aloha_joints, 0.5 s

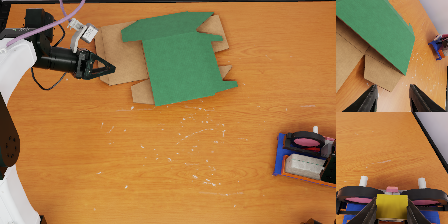R joints -27 22 27 -39 -10 -7, 203 -373 160, 81 -20 -56, -24 -97 0, 26. L joints 0 119 92 -52 61 28, 425 159 133, 10 -87 -49, -60 -44 67, 34. Camera -7 -6 850, 40 2 -92, 0 -100 -2
[0.008, 2.075, 1.612, -0.912, 1.056, 0.481, 0.36, -0.473, 0.392, 0.471, -0.683, -0.181, -0.127, 0.28]

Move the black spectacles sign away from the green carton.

[0.080, 2.190, 1.747, -0.833, 0.914, 0.155, 0.36, -0.599, 0.549, 0.453, -0.507, -0.032, -0.021, 0.17]
